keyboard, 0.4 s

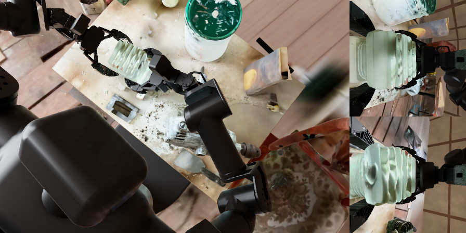R -143 848 284, -79 44 41, 46 -1 89, 98. L -164 848 296, 78 48 -40, -46 0 -89, 96. Camera 1017, 0 99 13, 100 0 0

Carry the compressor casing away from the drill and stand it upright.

R> f1 z7 L> f2 s1 z9
